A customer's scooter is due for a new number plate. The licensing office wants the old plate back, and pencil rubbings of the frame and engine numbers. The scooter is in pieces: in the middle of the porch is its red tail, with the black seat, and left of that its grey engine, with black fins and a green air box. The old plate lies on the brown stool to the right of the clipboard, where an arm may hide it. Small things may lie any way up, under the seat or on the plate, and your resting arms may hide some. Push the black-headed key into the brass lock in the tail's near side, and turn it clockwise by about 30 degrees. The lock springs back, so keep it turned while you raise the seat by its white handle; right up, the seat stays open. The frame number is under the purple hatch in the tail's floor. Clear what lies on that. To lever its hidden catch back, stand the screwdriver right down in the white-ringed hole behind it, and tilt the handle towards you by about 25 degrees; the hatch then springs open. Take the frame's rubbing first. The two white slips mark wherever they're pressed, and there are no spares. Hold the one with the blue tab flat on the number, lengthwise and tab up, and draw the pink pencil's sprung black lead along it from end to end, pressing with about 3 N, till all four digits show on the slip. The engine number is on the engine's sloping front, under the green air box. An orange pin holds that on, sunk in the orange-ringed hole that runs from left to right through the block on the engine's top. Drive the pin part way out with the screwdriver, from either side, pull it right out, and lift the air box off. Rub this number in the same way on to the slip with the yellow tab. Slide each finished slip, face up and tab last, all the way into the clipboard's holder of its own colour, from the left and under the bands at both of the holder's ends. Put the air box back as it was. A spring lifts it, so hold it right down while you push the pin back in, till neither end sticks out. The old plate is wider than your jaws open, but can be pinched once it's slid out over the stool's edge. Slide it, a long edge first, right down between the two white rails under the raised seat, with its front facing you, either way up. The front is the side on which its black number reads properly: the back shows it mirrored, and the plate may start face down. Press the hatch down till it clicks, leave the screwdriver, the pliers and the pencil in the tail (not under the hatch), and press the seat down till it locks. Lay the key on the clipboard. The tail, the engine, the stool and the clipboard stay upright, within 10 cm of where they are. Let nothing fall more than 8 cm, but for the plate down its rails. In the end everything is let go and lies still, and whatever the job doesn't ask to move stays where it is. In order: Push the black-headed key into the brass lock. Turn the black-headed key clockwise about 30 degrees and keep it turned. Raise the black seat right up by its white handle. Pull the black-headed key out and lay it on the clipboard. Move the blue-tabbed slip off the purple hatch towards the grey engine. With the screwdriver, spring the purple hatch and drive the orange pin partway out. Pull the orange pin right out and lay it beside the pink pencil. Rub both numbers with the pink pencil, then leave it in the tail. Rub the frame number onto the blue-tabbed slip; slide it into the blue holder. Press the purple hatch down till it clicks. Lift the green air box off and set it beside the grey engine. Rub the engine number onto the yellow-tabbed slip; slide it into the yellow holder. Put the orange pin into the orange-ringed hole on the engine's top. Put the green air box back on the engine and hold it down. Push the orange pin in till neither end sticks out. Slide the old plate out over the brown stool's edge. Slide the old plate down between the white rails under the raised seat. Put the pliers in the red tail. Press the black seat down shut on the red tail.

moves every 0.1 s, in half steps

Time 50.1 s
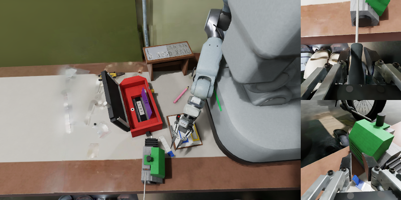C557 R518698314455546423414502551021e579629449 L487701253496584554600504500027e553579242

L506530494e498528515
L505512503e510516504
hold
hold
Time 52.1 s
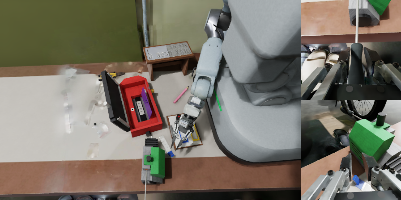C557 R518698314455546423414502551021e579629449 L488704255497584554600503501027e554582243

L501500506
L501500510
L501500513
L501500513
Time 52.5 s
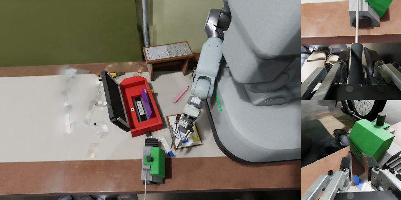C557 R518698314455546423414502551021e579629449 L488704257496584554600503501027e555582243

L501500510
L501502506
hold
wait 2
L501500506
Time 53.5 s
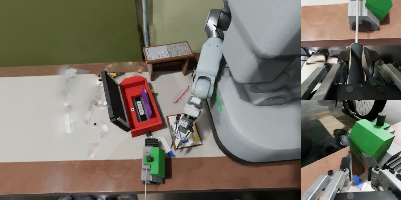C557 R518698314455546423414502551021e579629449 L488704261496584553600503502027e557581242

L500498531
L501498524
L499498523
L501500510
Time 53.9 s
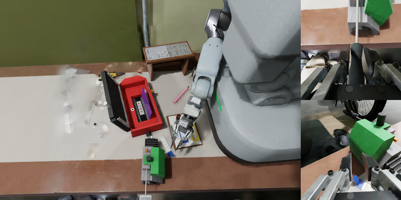C557 R518698314455546423414502551021e579629449 L488704265497584554600503501027e557580241

L500500504
L500498504
hold
L500500504
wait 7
R494492501502498497500 L500498496
R489486502507498493500 L500498488
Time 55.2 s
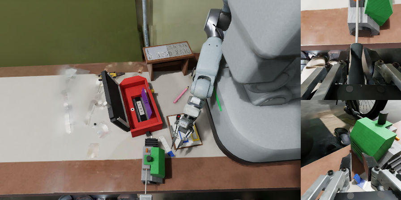C557 R518698314457549424414503550021e577629449 L488704265496584554600504501027e557580241

R467462507514494485500 L499500471
R456444510518490476500 L499500452
R424428509516484479500 L499500438
R410430507513476482500 L497498434
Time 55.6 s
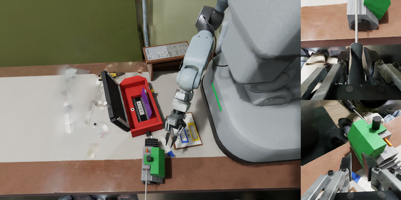C557 R510689316476565428410513541021e565627450 L489704258497584555600503500027e555582243

R394466514518466495500 L495498452
R391496512518458505500 L495498464
R412540516531460510500e338440469 L496498481
R432562514541462514500e354438446 L495496490
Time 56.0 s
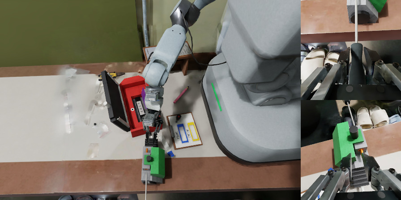C557 R491690317495577436401506515021e535619447 L489705253497584554600503500027e553583244

R467552507534472510500 L494496494
R475538510525486506500 L494496494e510506499
R493522507513494501500 L496496495e510506499
R496508502e485490493 L496498495
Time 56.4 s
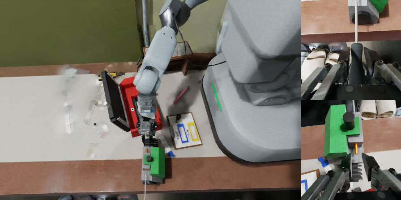C557 R488696317499585447400502506021e523614439 L488704253497584554600503501027e554584244

R498504503e492494502 L500498493
R498502503 L500498493
R496500502 L500498493
R496500502 L500498493
R498502503 L499498490
R498502503 L499498490
R498502503 L499498490
R498502503 L500498493
R498502503 L500498493
R498502503 L500498493
L500498493
L500498493
L500500493
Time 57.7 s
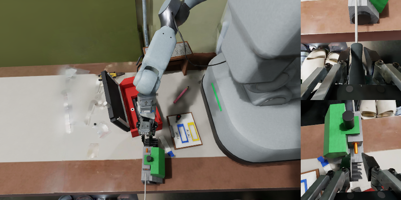C557 R488696317498585448400502506021e523613439 L488704253497584554600503501027e554584244

L500500493
hold
hold
hold
R499504497
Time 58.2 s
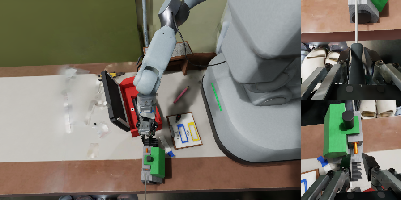C557 R487696317498585448400501506021e522613439 L488704253497584554600503501027e554584244

R499510494
R501518487
R503524483e487494480
R504522486e485490483
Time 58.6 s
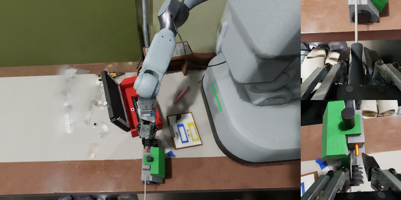C557 R488700315498585448400502506021e522613436 L488704253497584554600503501027e554584244

R498514492
R498504492
R500500496
R500498496500498500480
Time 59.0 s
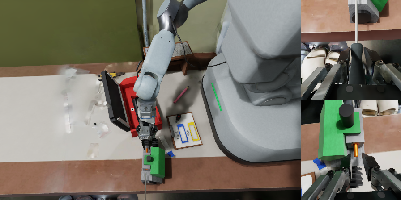C557 R487702315498585448400501506017e521612435 L488704253497584554600503501027e554584244

R502498497500498500480
R500496496498498499489
R500496496498500499495
R500496496500500500495
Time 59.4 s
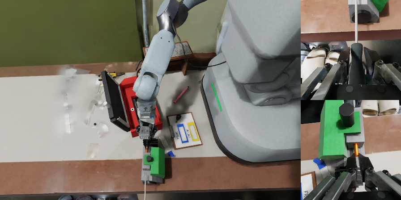C557 R487702315499585448400502505007e520612435 L488704253497584554600503501027e554584244

R500496496499500502495
R501496503
R501496510
R503496525
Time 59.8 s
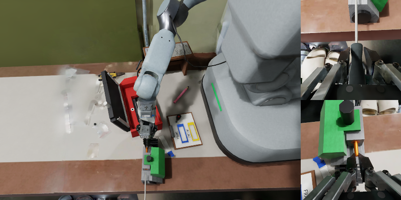C557 R487702317498585448400501505007e521612437 L488704253497584554600503501027e554584244

R502496534e490484534
R503496537e489480536
R503496537
R503496525
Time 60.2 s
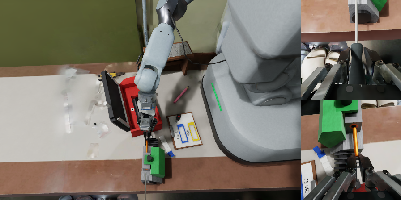C557 R487702325498586448400501506007e520609444 L488704253497584554600503501027e554584244

R505494515
R506494502
R504496498e492492502
R505496496e491492499
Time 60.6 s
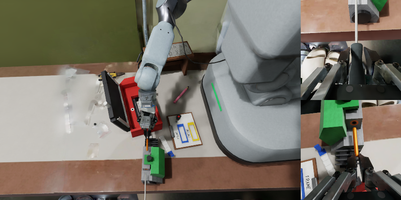C557 R488702327498585448400501505007e520608446 L488704253497584554600503501027e554584244

hold
R502496497
R502496497
R502496497
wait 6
R503494502 L500488500
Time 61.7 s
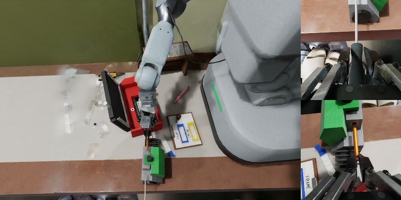C557 R488701326498585448400501505007e519607447 L488704252497584554600503501027e555583243

R506490506 L500476500
R511462524508498505495 L493446512501496503490
R516434538519496512495e450432530 L486424526501494506490
R519418538518494516495e393358513 L465422570506482513490
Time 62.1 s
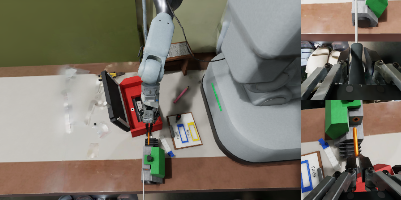C557 R490692332495589455400497506007e513598450 L486693254491585553599506508027e562576238

R520422543520490520495 L451432611509470520490
R522436570527486522495 L468446636508476517490
R534438578523484519495e434342477 L479452643505482515490e552480485
R539458588517482518495 L483462647500490514490e535494494
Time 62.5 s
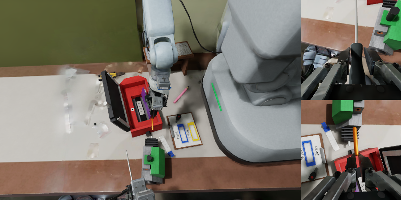C557 R494679346484593468402482497007e496567449 L477683276470581550594518528027e573569233

R543478596512482515495 L493470649499494513490
R549514599504486505495 L503480649496500510490
R547532591496486500495e512458545 L511490647493506507490
R538556593494492494495e511468538 L512502650493508507490
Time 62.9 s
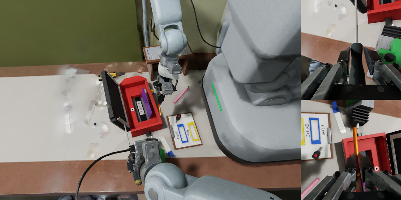C557 R503682364484593466403479487007e498558459 L475680303463582544592526528027e573572234

R529566589493494493495 L519512649494510506490
R524578586490498486495 L521522643492512505490
R520584584489502484495 L520528640491514506490e463576540
R508588581491506485495 L520534638495512508490e465582549
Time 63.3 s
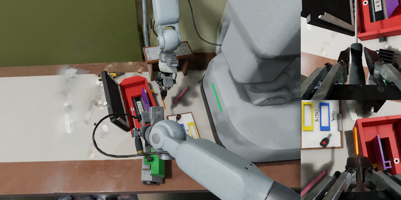C557 R508696379494590457402487487007e504560468 L477685331462583541592533519027e565585241

R508592578489508484495 L517538634497510508490
R502594575490510482495e536558530 L512546628496506510490
R500596575494512480495e536562522 L508550626498504511490
R492580547496510488495 L504558621501498513490
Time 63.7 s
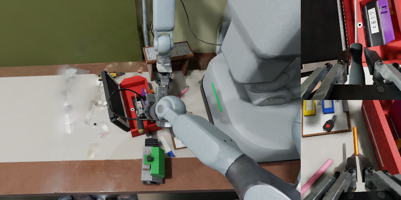C557 R510714393503587450400500494007e509571472 L477694357456580541590542515027e558601255

R487566528498506496495 L495560617505492515490e501592593
R495554508 L486570600508488514490e513590596
R496550507 L472572582508484514490
R497538501 L466570531502488508490
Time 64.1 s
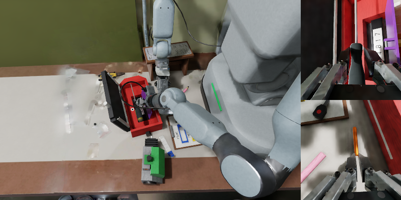C557 R510725395503586449400501496007e511579469 L472706377444572541583550525027e558617273

R497528501 L467564500
R497518501 L463556479
R497514501 L466546486
R498508499 L480532494
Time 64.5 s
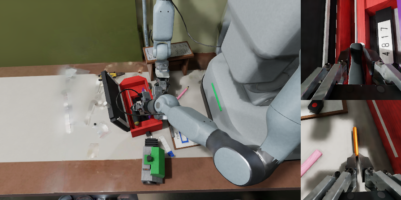C557 R509728395503586449400501496007e511582468 L467717375444573539583550525027e556620278

R499502497 L489524495
R499500497500500500517 L494512501
R499502497500500500517 L497508501
R499502497500500500513 L499504502
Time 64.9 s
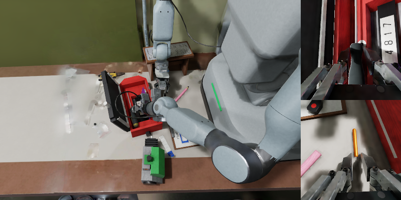C557 R509728395503586449400501496020e511582468 L465719374443572539582551526026e556620280

hold
L501502503500500500514
L501502503500500500507
L501502503500500500505
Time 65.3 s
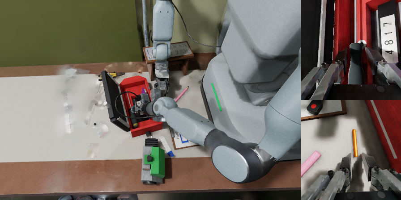C557 R509728395503586449400501496021e511582467 L465719374443572539582551526033e556620280

hold
hold
hold
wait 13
R502490504 L504490500
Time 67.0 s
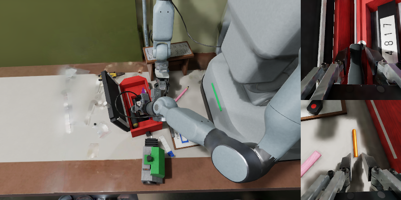C557 R509728395503586449400501496021e511581468 L465719375443572539582551526033e556620280

R503478507 L511480502
R502460511504500498500 L522458507
R501448513507502497500 L532442509
R506460506519516488500 L534424510502504504500
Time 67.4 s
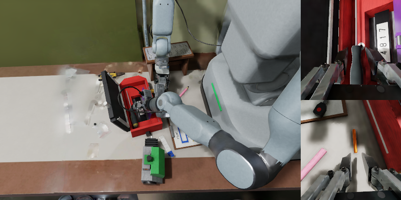C557 R509721399503589455400504500021e510575471 L470710375443572539582551525033e558618274

R515478502533526481500 L536414504501506506500
R527478487538534477506 L522418457492522521500
R529476480538542477506e493510484 L510422421484538533500
R542474479534542479508e500520488 L530450389467546526495
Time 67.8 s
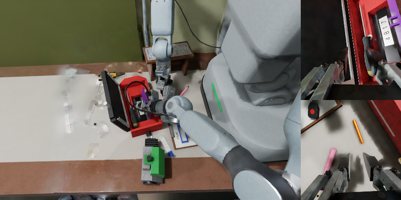C557 R514718400510598482407516532027e508574469 L473695362440567543575566504033e561606259

R549474479530542483506 L557464399456550517495e515404408
R559480485527536487507 L580486411455550504495e517414428
R563488495526532488500e490522470 L589502415455548496500
R566504508533524493500e479526444 L590518417459546490500
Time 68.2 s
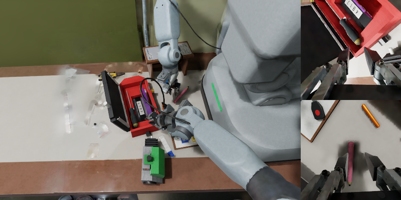C557 R526715399517598501421513560033e508580464 L490694342454580539566560455028e563589244

R558518525542514498500 L591530420464542486500
R547524523533506500500 L588544421471540482500
R527522517523502501500 L583552420478538479500
R505512510511502502500e473492445 L570566412488536481500
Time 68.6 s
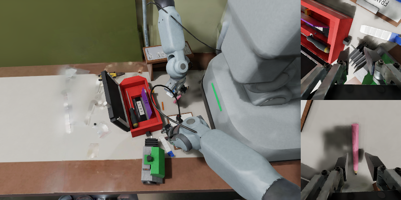C557 R535719403519596521425501566034e505587453 L508704328476591535554542427028e564580239

R497504501e464472452 L562576409497534482500
R487500506 L544584405507528485500
R496500502 L529584412519526488500e506516506
Re484484473 L515566427514516492500e502522508
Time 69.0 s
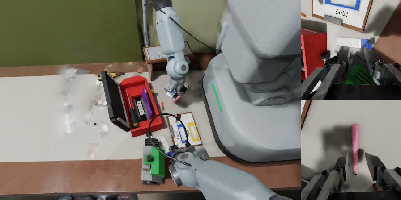C557 R535719403519596521425500566034e501583447 L518719313494588547540545420028e565580238

Re479478466 L505546447508506495500
R491498504 L496518481
R495500504 L499510487
hold
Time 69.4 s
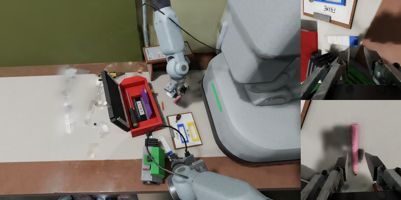C557 R535719403518596521424500565034e499581443 L518723309496587550539547421028e564582239

hold
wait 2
R498510499
R499518497
R502532501
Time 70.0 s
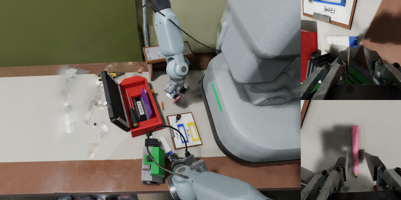C557 R535722402518596521424500566034e499582442 L518723309496587550539547421028e564582240

R502540504e504520474
R501532506e502514475
R498522506
R500512504
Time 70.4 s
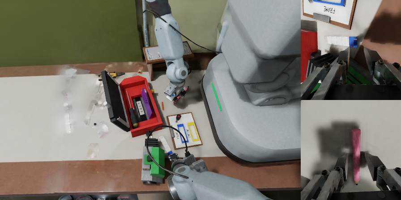C557 R535727403518596521425500566034e500585439 L518723309496587550539547421028e564582240

R499504502
R498500499500500500466
R498500499500500500466
R500500500500500500478
